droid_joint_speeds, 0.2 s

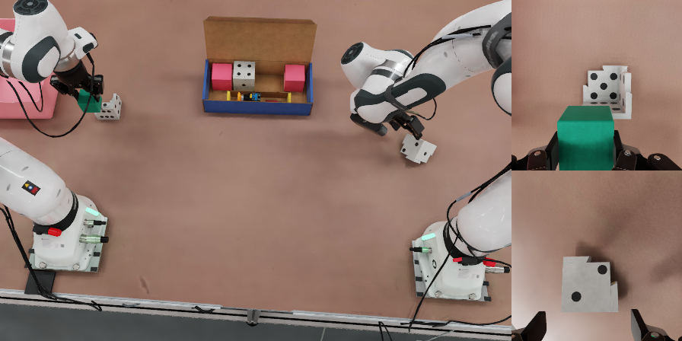R joints 26 14 8 -139 -29 114 -78, 322 -424 76, -18 -64 -75, 65 50 -58, 83. L joints -28 -22 29 -166 19 144 -20, 334 517 128, 0 0 -100, 8 -100 0, 51. Camera -302 3 1166, 39 1 -92, 7 -100 2

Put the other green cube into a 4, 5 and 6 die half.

[0.00, 0.00, 0.00, 0.00, 0.00, 0.00, 0.00, 0.07, -0.02, 0.06, 0.02, 0.04, -0.03, 0.02, 0.02, 0.88]
